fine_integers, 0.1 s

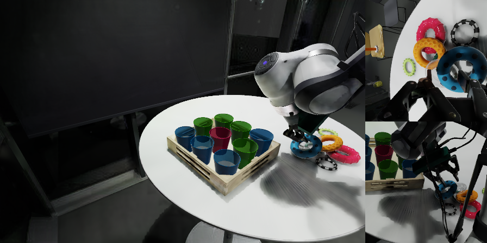R 530 -77 81, -21 -62 -75, 6 76 -65, 50. Camera 286 563 448, 76 -42 -49, -51 -86 -4
52999,-7737,8130,-1968,-27807,10111,4991

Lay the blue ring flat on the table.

53044,-8353,6931,-1970,-27995,9888,5045
